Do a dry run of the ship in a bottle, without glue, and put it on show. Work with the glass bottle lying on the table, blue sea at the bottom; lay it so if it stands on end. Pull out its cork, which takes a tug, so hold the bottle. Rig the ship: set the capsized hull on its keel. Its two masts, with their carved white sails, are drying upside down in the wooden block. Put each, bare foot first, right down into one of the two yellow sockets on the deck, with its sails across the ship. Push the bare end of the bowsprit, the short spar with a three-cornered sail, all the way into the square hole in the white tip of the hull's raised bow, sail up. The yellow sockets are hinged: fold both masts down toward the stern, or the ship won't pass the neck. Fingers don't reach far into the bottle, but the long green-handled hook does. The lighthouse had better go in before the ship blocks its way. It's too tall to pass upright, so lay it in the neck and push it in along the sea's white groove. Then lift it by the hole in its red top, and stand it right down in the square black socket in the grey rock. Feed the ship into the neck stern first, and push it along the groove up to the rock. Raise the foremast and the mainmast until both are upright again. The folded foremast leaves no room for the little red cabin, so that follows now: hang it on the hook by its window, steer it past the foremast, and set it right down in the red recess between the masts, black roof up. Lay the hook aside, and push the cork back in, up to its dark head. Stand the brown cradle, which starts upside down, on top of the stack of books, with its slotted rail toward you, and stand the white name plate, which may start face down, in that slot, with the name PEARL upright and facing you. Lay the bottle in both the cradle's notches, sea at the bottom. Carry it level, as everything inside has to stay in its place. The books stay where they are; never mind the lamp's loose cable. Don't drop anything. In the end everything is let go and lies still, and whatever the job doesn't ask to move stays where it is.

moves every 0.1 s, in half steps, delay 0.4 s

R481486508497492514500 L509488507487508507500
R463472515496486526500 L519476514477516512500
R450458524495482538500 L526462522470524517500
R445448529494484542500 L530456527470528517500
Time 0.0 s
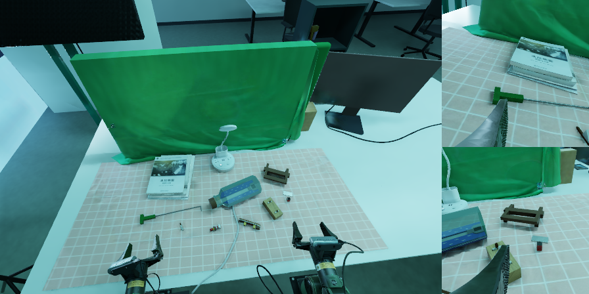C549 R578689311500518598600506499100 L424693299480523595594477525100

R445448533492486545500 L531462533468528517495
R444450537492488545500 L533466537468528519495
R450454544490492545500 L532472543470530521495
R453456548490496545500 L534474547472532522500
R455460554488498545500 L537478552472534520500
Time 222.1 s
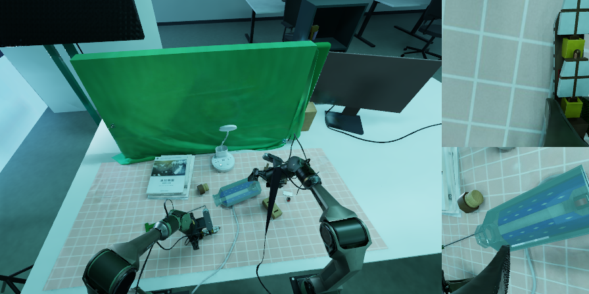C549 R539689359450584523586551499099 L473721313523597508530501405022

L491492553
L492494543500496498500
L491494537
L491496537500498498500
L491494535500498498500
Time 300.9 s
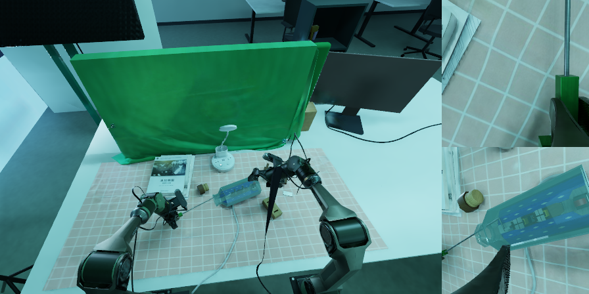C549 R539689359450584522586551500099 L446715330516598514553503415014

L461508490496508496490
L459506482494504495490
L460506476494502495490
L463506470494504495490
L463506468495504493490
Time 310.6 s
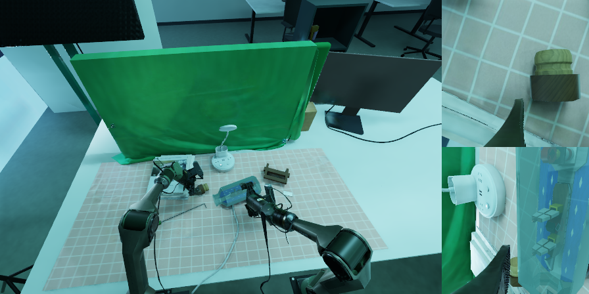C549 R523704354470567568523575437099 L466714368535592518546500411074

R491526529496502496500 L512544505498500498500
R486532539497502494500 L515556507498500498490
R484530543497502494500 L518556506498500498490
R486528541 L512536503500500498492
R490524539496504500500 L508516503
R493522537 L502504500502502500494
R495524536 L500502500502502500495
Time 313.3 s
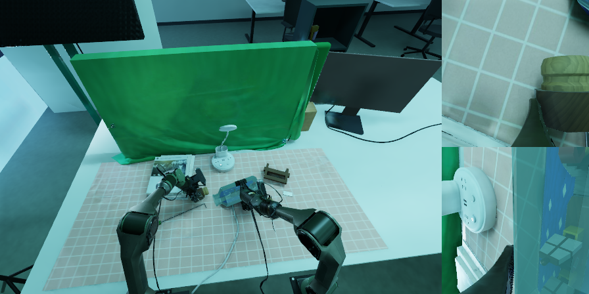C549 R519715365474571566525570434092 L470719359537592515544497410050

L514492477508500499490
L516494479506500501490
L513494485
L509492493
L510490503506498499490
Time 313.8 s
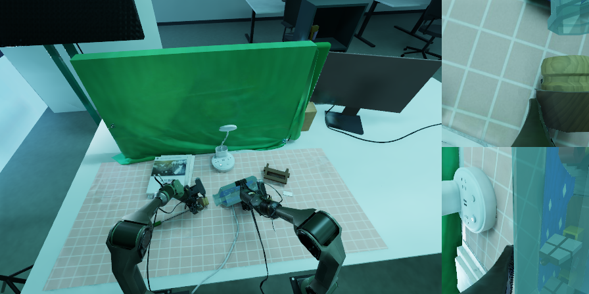C549 R519715365474571566525570434092 L471720347538591515542497409050

L513488511506498499490
L517488516
L518488518
L518488522504496498490
L512490521504496500490
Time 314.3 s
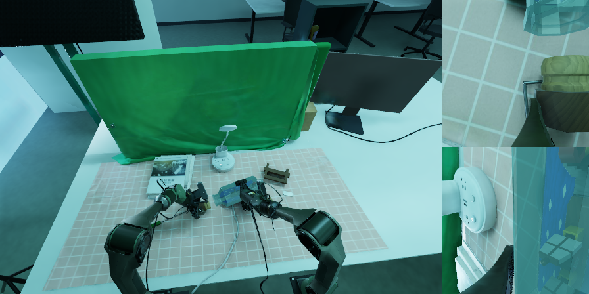C549 R519715365474571566525570434092 L473720343538591515541498409050

L506492519
L503494516
L501494514
L501494514
L501494514
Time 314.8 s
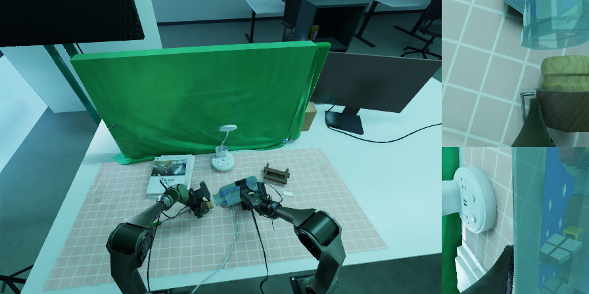C549 R519715365474571566525570434092 L476720344538591515541498409050

L499496512
L499498508
L499498506
hold
hold
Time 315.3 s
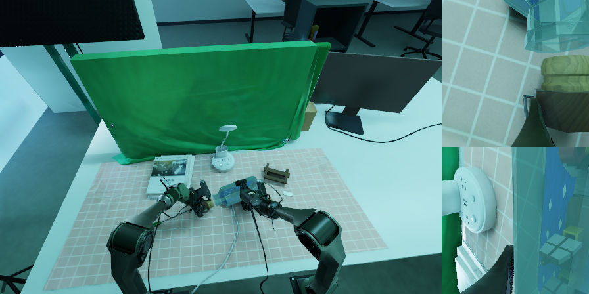C549 R519715365474571566525570434092 L477719345538591516542499409050

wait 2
L502500500
L504502502
L508502505
L509500507
L513500507
L515500507
L518500506
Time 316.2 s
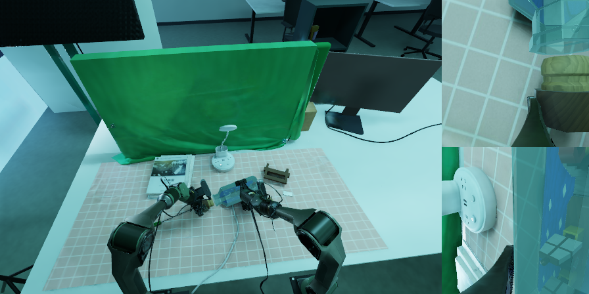C549 R519715365474571566525570434092 L477719346538591517542500409050

L518500506
L518500506
L518500506
L518500506
L518500506
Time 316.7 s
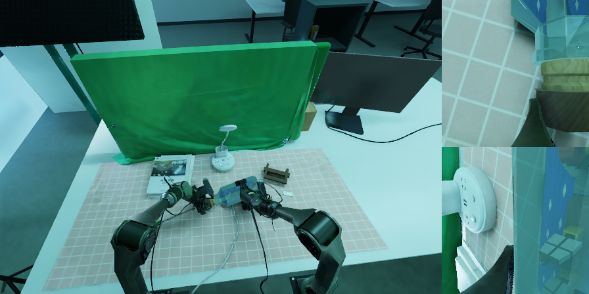C549 R519715365474571566525570434092 L480719348538591517542500409050

R494500495 L522500506
R487500493502498498490 L524500506
R485500493 L526500506
R483500490 L526500506
R481500490 L524500506
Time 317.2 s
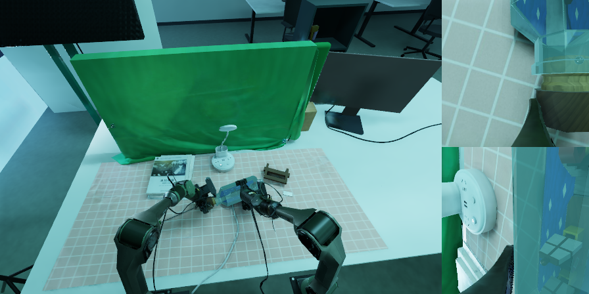C549 R519715365475571566525570434092 L482719349537591517542500409050

R477500490 L524500504
R473500487 L522500504
R471500487500494498490 L522500500
R469500487500492500490 L514500497501498494490
R469500487500490500490 L506500497501498494490
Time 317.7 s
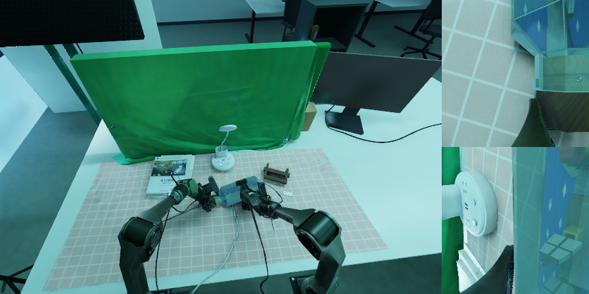C549 R520715365476571567523571433092 L485719350536592517541501409050

R477500490500492500490 L504502496
R483500492500492500490 L503502494
R488498495500492500490 L499500494
R488500495500492500490 L499500494
R492500497500494500490 L499500494
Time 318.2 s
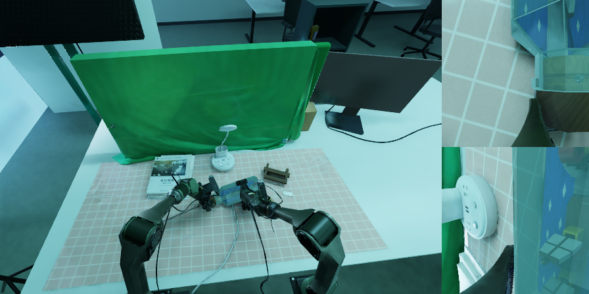C549 R520715365478570567523571433092 L485719351536592517540501409050

R498500498498494500490 L499500494
R500500498 L499502494
R498500498498494500490 L499500494
R496500498 L499500494
R496500496 L498500496
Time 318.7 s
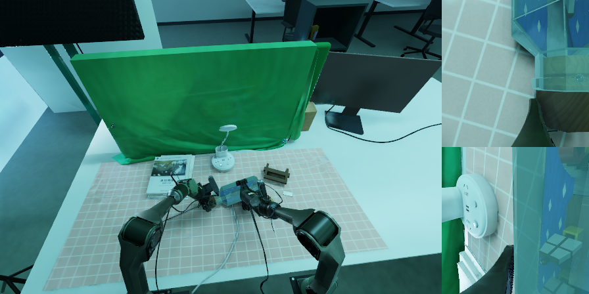C549 R520715365477570567523571434092 L485719351537591518541501409050

R496500496 L498500496
R496500498 L498500496
R496500498
R496500498
hold
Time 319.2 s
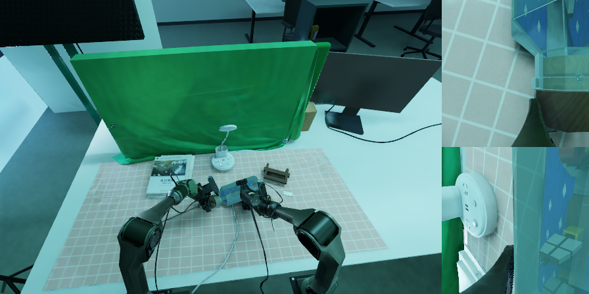C549 R520715365476571567524571434092 L485719350538591518542501409050

hold
hold
L500500500498500500508
hold
hold
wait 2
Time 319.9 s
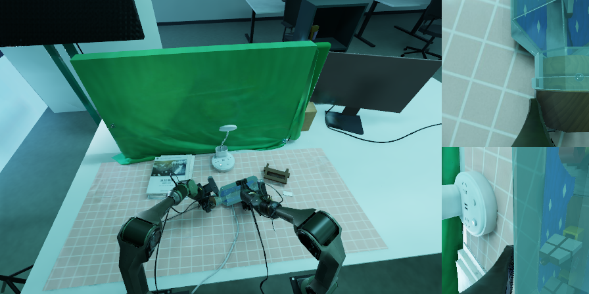C549 R520715365476571566524571434092 L485719350538591518542500409050

L500500500500500500514
L500500500500500500507
hold
hold
hold
hold
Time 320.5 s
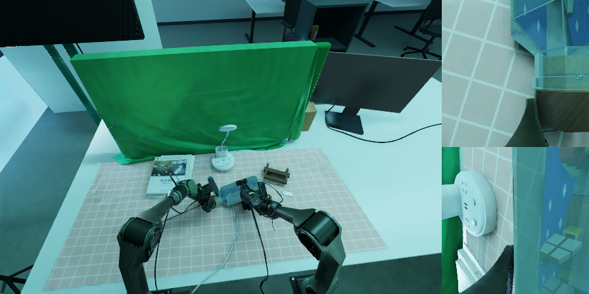C549 R520715365476571566525571434092 L485719350538591518542500409057

hold
R500500500502500500507 L502500502500500500517
L500500502500500500517
L500500500500500500509
hold
hold
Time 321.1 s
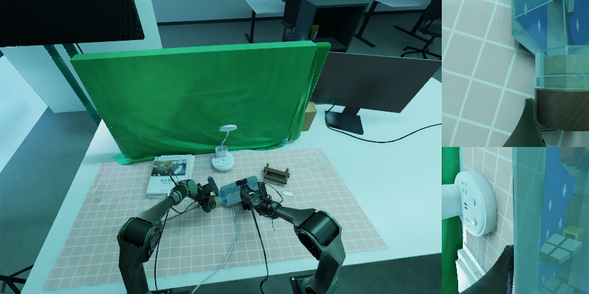C549 R520715365475571566525571434092 L485719350538591518542500409061

hold
L490478495
L481456490
L473436487496490496500
L471428489493478491500
